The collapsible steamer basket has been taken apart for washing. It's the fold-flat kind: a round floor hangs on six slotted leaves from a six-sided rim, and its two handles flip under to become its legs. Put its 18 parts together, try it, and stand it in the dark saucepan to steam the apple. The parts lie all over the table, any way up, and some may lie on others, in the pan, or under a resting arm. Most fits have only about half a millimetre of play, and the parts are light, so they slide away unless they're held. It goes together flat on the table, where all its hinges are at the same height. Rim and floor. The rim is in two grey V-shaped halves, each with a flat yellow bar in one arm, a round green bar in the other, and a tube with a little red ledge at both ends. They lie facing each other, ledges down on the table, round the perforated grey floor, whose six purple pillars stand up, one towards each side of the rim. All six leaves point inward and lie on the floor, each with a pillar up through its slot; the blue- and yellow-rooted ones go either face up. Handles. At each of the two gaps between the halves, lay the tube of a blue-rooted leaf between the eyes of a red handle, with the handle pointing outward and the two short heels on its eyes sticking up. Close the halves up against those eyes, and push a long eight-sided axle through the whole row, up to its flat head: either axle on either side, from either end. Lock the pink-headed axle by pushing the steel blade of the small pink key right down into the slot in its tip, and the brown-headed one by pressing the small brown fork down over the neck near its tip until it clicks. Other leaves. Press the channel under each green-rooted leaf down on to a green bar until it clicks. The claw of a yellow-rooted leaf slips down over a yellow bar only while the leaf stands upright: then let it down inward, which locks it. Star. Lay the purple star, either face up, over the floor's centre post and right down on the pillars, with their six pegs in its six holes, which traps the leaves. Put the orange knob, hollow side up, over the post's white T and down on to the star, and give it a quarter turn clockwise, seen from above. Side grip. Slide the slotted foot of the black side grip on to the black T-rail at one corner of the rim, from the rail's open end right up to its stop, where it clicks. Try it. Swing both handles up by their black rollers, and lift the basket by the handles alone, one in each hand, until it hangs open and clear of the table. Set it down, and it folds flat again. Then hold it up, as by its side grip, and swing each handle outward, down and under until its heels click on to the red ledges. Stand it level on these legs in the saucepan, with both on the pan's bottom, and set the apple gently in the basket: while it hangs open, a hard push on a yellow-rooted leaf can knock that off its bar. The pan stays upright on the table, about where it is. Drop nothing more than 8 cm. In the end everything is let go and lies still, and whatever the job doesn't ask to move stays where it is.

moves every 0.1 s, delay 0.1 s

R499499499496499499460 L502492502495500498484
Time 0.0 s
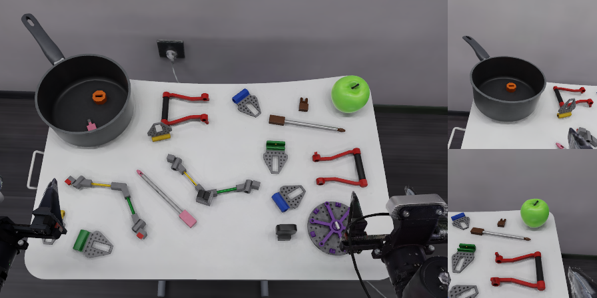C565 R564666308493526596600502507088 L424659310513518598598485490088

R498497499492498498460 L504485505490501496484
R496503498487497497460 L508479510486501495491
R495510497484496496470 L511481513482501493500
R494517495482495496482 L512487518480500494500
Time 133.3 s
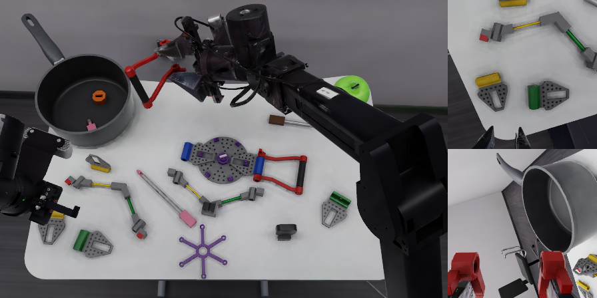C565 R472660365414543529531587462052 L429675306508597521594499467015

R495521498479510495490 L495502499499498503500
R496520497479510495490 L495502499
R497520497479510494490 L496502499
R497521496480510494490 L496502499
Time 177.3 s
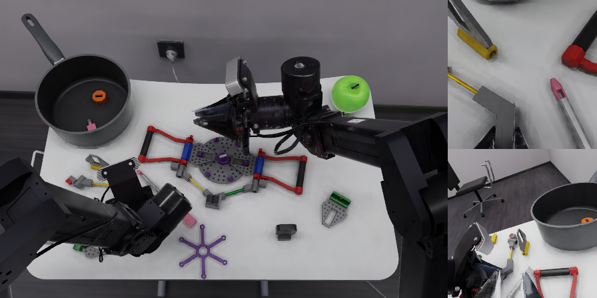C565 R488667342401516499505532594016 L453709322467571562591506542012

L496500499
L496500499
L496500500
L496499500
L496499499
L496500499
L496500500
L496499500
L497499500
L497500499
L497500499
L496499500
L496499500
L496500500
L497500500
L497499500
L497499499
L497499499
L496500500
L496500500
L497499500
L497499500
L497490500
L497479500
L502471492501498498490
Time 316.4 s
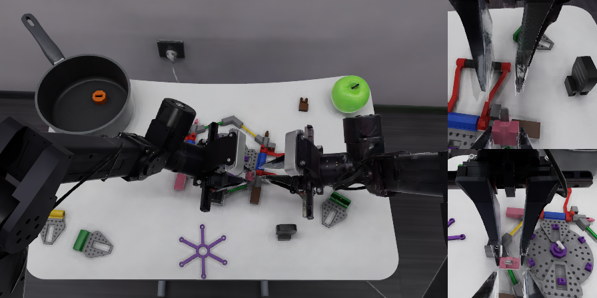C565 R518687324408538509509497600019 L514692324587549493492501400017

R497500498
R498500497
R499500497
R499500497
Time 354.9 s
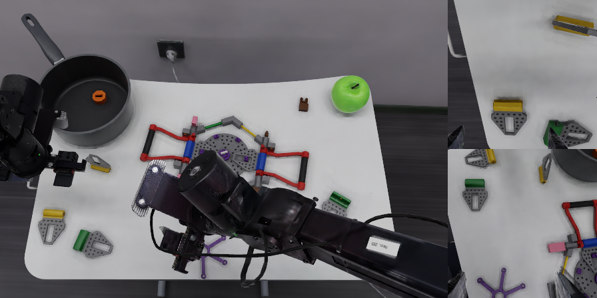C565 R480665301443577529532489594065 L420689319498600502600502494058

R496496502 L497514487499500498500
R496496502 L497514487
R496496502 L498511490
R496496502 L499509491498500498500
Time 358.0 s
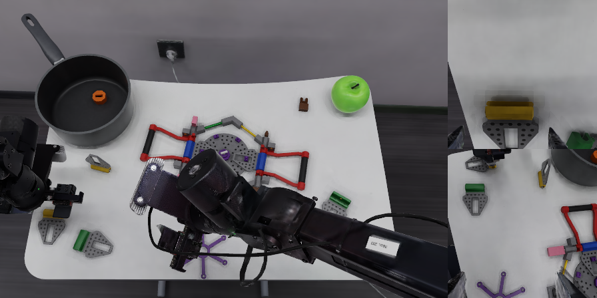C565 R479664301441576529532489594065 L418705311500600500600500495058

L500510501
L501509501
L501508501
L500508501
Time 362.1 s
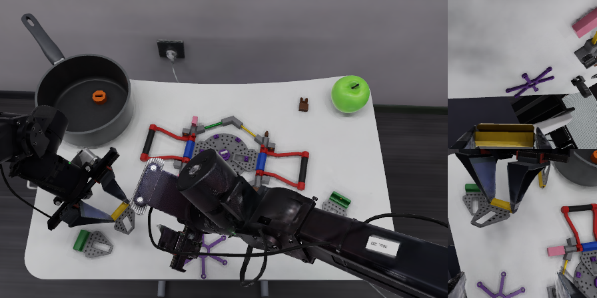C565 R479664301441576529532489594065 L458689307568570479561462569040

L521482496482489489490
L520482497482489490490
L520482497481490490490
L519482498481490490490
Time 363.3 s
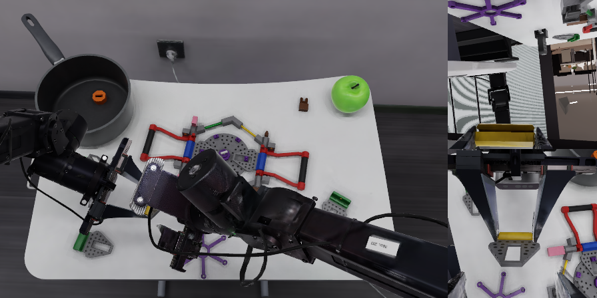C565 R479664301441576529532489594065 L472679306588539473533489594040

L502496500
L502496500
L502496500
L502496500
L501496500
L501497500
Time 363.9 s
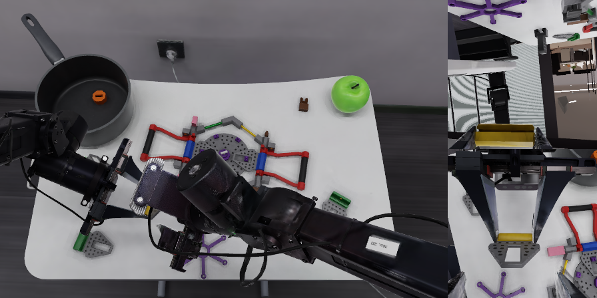C565 R479664301441576529532489594065 L472678306589538474533489594040

L500498500
L500498500
L500498500
hold
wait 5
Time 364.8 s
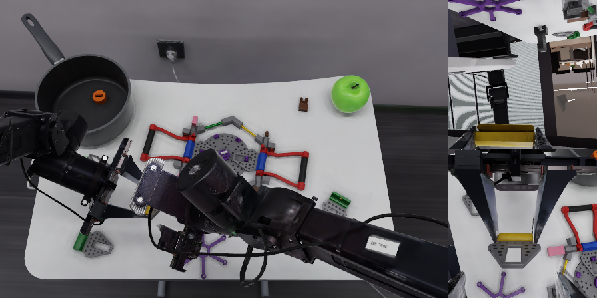C565 R479664301441576529532489594065 L472678306589537473532490594040

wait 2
R495508503
R491514506
R490516506
R492511505
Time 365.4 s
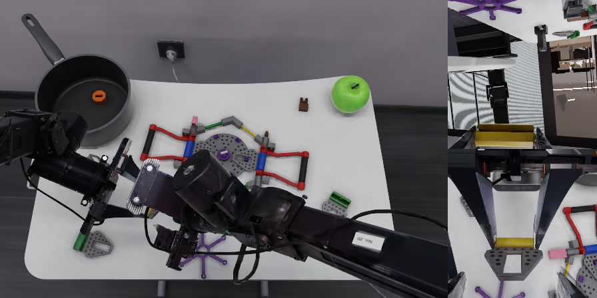C565 R477668302442576529532489594065 L472678306589537473532490594040

R493508504
R494507503
R494506503
R495505503
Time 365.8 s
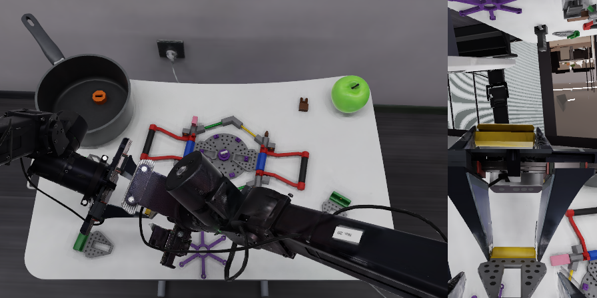C565 R475671304442576529532489594065 L472678306589537473532490594040

R495505503
R495506502
R496505502
R498502501
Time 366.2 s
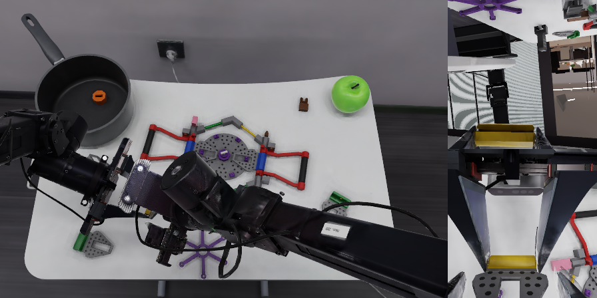C565 R473673304442576529532489594065 L472678306589537473532490594040

hold
hold
hold
R500500501500501501460
R500500500500501501460
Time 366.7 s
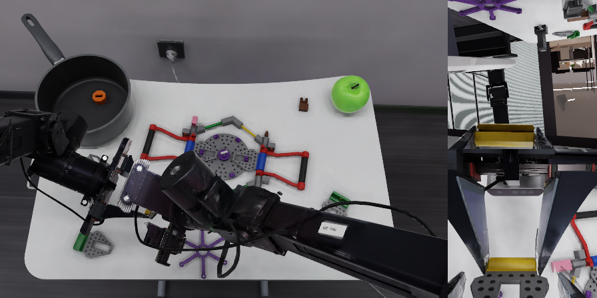C565 R473673305441575529533489594053 L472678306589537473532490594040

R500501500500500500460
R501501500500500500460
R501501500500500500460
R500501500500500500460
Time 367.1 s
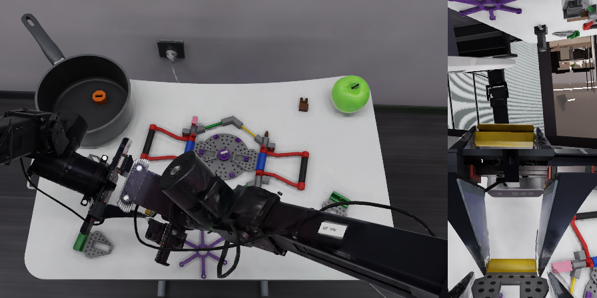C565 R473673305441575529532489594051 L472678306589537473532490594040

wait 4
L500500500500500500514
L501500500500500500510
L500500500500500500507
hold
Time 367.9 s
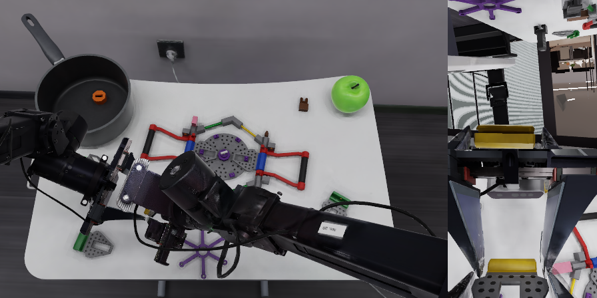C565 R472673305441575529533489594051 L472678306589537474532490594049

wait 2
L495498501
L491497502
L490497503
L491498501
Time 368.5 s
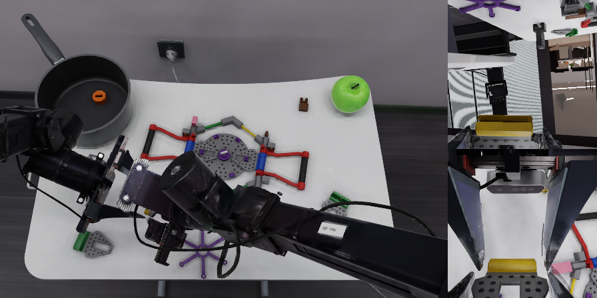C565 R472673305441575529533489594051 L470676307589536474531490594049

L492499501
L492500501
L492501500
L492501500
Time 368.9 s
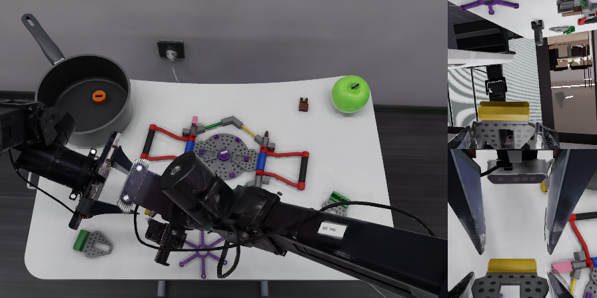C565 R472673305441575529533489594051 L467675308590536474531490594049

L494502499
L497503499
L498504498
L498504499
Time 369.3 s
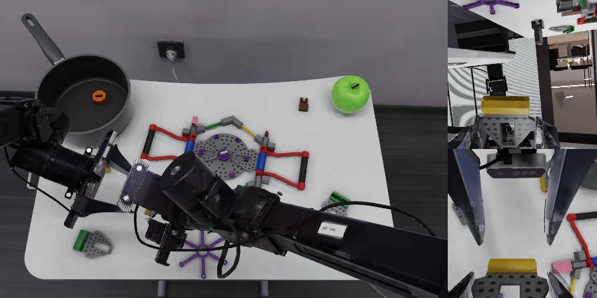C565 R472673305441575529533489594051 L466674308590536474531490594049

L498504499
L498504498
L498503498
L499503498
L498503498
L498503499
L499503498
L498503498
L498504499
L499504499
L499503498
L498503499
L498504499
L499504498
L499503498
L498503499
L498503499
L499503499
L499503499
L498503499
L498503499
R501492500 L493501500
R501485500 L488499502
R501484506497505500490 L489501499504503503500
R501487513496509501490 L493504495508506505500
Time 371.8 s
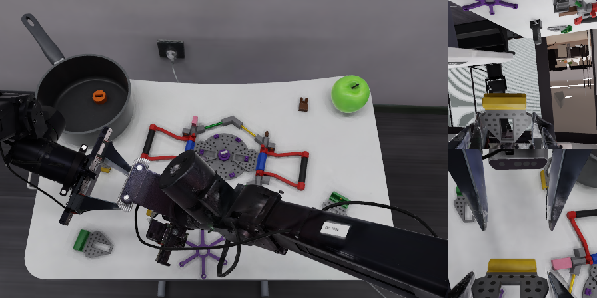C565 R473670305442576529533490594051 L464674309590536475531489594049

R505496519493514499490 L494509493514509506500
R508503524491518498490 L494513494518510506500
R509505525490520498490 L493517495519510507500
R510505525490520498490 L492517497520510507500
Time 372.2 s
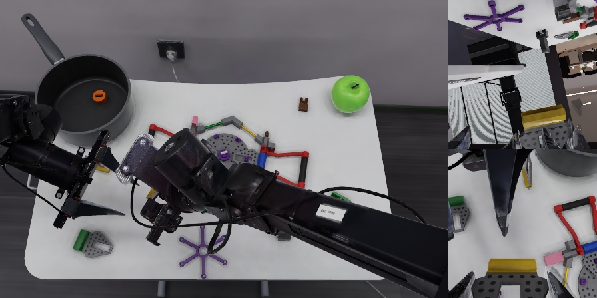C565 R474670313449580531551499586051 L462677307584547474541474587049

R511505525491520498490 L492517499520511508523
R512505525492520498490 L492517501520511508523
R512506524492521498490 L491518502520511508513
R513506523492521499490 L491518503520510508500
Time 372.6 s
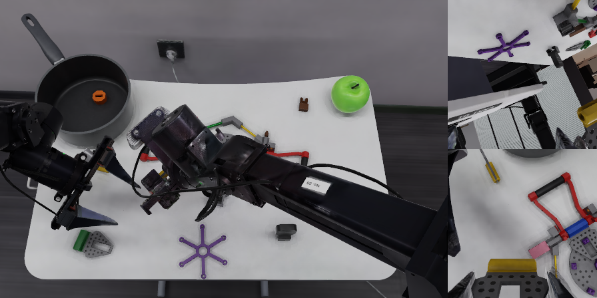C565 R477673322459585533571507571051 L460682307577559476554459574071

R514507523492521499490 L491517504520510508500
R515507523493521498490 L490516506520510508500
R516507523493521498490 L489516508520510509500
R517507522493521498490 L489515509520510509500
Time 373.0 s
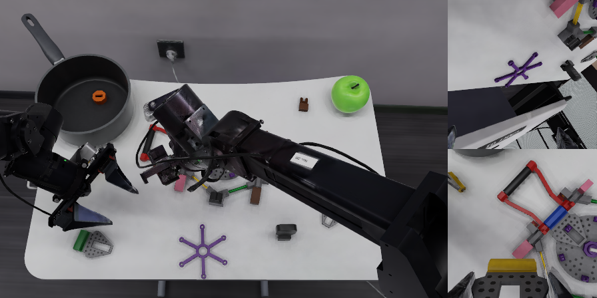C565 R482676330469589532586512550051 L457687308569570482565450556071

R518508521494521498490 L490514510521510510500
R519509521494521498490 L489514512521510510500
R519509520495521498490 L489513514521510510500
R520509520495522497490 L488512515520509510500
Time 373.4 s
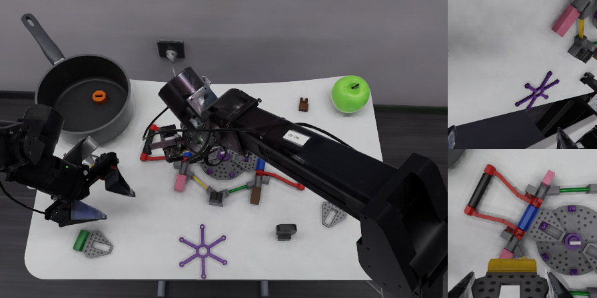C565 R487680338478593531596514525051 L454691310560580492576446536071

R521509519495522497490 L488510515520509511500
R521509519495522497490 L488509516520509511500
R523509518496522497490 L488508518521509512500
R523509517496522497490 L487507519521509512500
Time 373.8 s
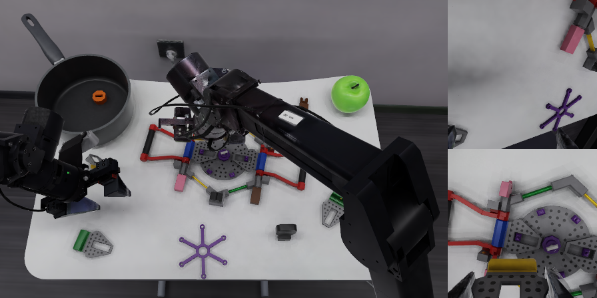C565 R494684345489595529599512498051 L450694314550587505585450515071

R524510516496521497490 L486505520521508512500
R525510516497521497490 L486503520520507512500
R526511515497522496490 L487501521520507513500
R526511515497522496490 L487500521521507513500
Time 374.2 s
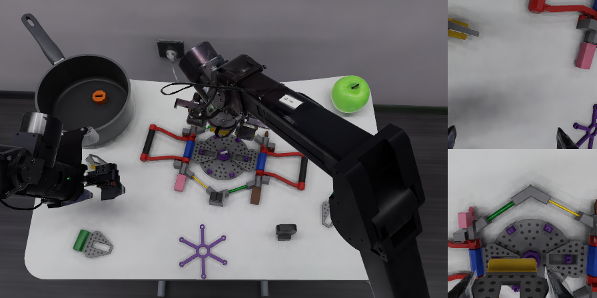C565 R501689351499597525595509471051 L446695319539590520592460497071

R527511513497522496490 L486498522521506514500
R527511512497521495490 L485497521520505513500
R519506507499514496490 L489497517514504510500
R516506504499511496490 L491496515512503508500
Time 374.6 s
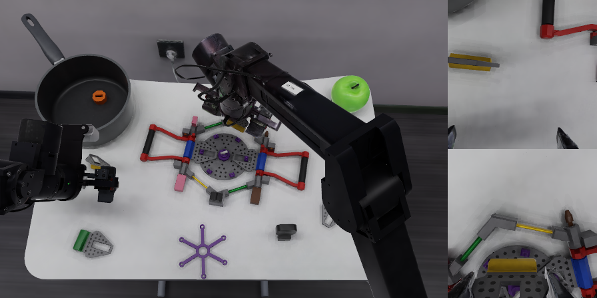C565 R510693356507598520586504449051 L442695323530589534595475483071

R515507505500511497490 L491496514511502508500
R514509505500510497490 L491496513511501508500
R513506504500508497490 L493496512510501507500
R513504505500507496490 L494496511509501506500
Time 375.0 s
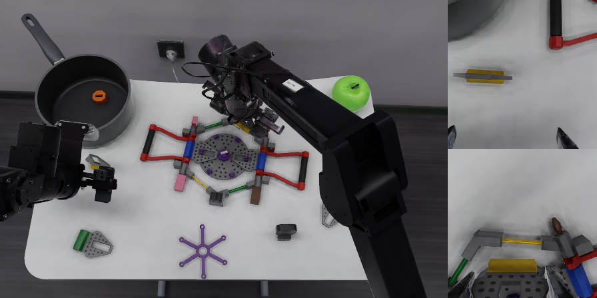C565 R513697357510598518580503440051 L440695326525588541596483479071

R509503503500505497490 L493496512510501507500
R506505501500502497490 L491496513511501508500
R504506501 L490496513511501508500
R504507501 L490495513512501508500
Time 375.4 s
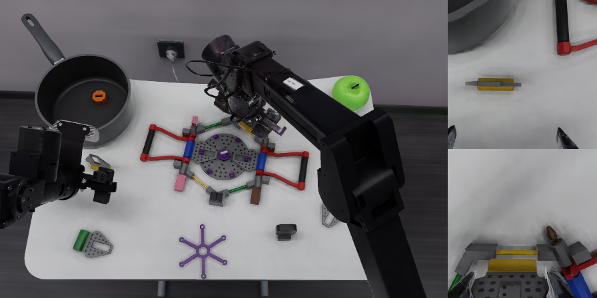C565 R514699358512598517578501437051 L438695327520585548596491475071

R504504501 L492495511509500507500
R504501501 L495495510507499504500
R504499501 L497496508505499503500
R504499501 L497496507504499502500
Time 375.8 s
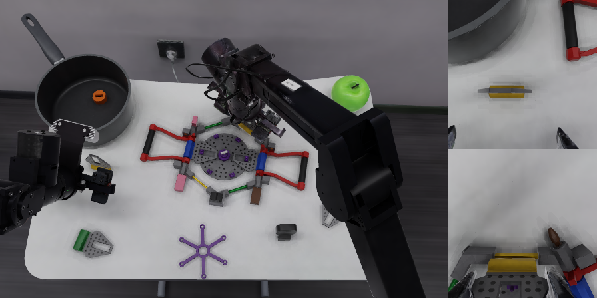C565 R514700358512598517578501437051 L437695329517583552596496474071

R505499501 L497497506503499502500
R505499501 L497497506503499502500
R504499501 L497497506503499502500
R504499501 L497497506503499502500
R505499501 L497497506503499502500
R504499501 L497497505503499501500
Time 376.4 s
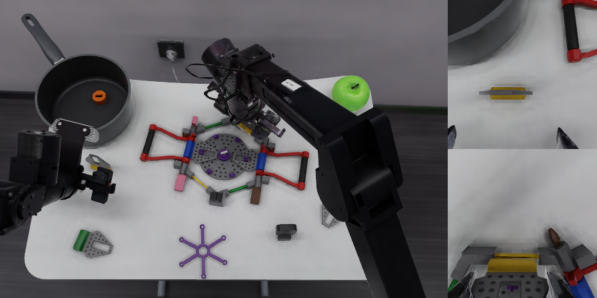C565 R514700358512598517578501437051 L437694329516583553597498474071

R504499501 L498498503
R504499501 L499499502
R505499501
R505498501
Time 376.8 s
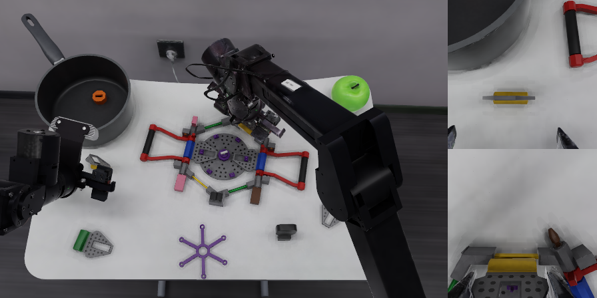C565 R514700358512598517578501437051 L437694330516582555597499474071

R504498501
R504499501
R505499501
R504498501
R504498501
R504498501
R505498501
R505498501
R503499500
R503499500
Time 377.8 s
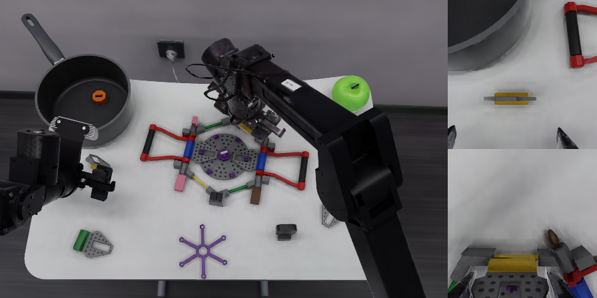C565 R514700358513598517577501437051 L437694330516582555597499474071

R503499500
R503499500
R504498500
R505498500501501497490
R505498500501501497490
R504498500
R503498500
R503498500
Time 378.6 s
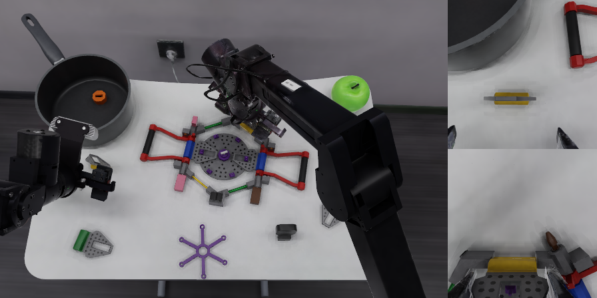C565 R515700358514597518577500436051 L437694330516582555597499474071

R502499500
R502499500
R502499501
R502499501
R501498501
R501498500
R502499501
R502499501
R502499500
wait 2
R501498501
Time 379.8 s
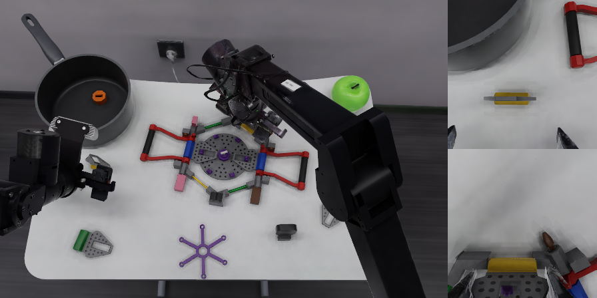C565 R515700358515597517577499436051 L437694330516582555597499474071

R501498501
R501498501
R501498501
R501498501
R500498501
R500498501
R501498501
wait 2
R499499500
R498498500
hold
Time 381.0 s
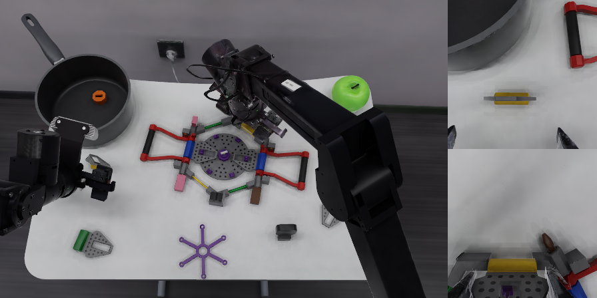C565 R515700358515597518577500436051 L437694330516582555597499474071

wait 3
R500500500500500501490
R499501500
R498502499
R498502500
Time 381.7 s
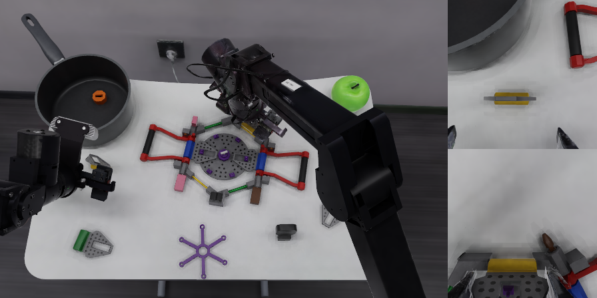C565 R515700358515597518577500436051 L437694330516582555597499474071

R498502500
R498503500
R499504500
R499505499
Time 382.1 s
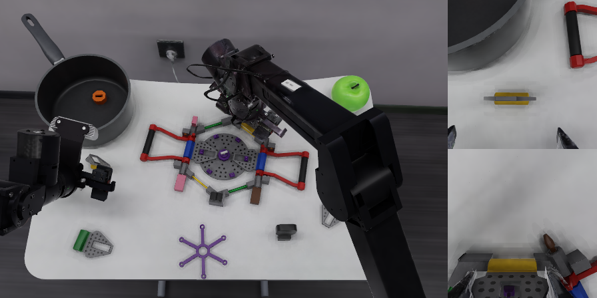C565 R515700358515597518577500436051 L437694330516582555597499474071

R499507498499500501490
R499509498498500501490
R499510497
R500500500500500500490
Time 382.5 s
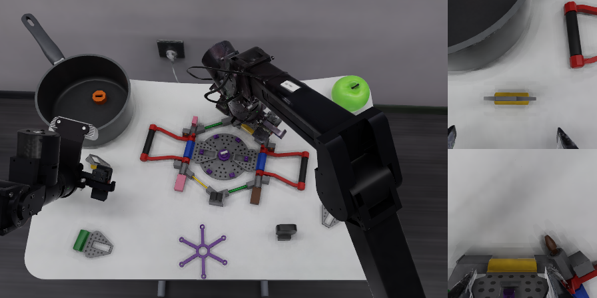C565 R515701358515597518577500436051 L437694330516582555597499474071

R500500500
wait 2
R499503497498500500490
R497505496497499500490
R497504495
R498504495
R498504496
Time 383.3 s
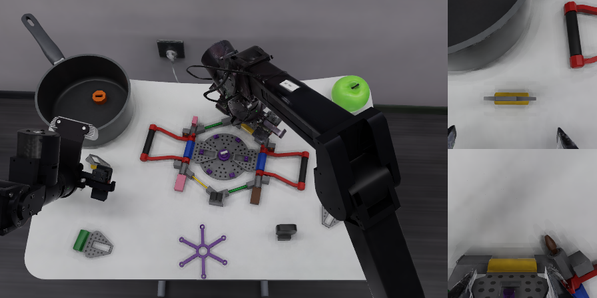C565 R515701358516597518577499436051 L437694330516582555597499474071

R498504495
R498504495
R497504495
R498504495
R499504496
R499504497
R500503498
R500503498
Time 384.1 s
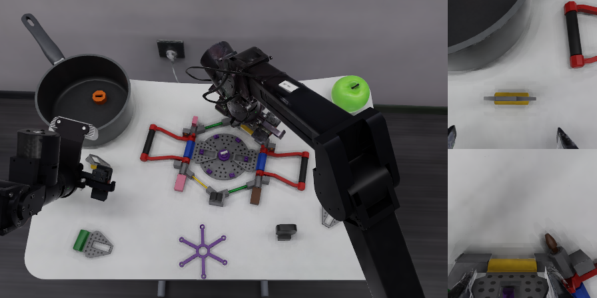C565 R515702358516597517577499436051 L437694330516582555597499474071

R500502499
R500502499
R499502499
R499502499
R500502499
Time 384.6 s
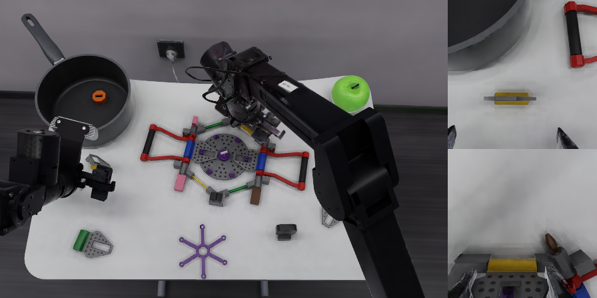C565 R515702358516597517577499436051 L437694330516582555597499474071

R499502498
R498502498
R498502497
R498502497
R498501497
R498501498
R499501498
R499501498
R499501498
R499501498
R499501498
R499501498
R499501498
R499501498
R499501498
hold
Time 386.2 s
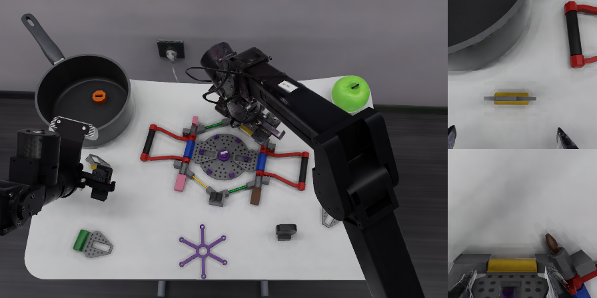C565 R515702357516597517577499436051 L437694330516582555597499474071

R499501500
R499501501501500501490
R499504500
R500506499500500500490
R500505499499500500490
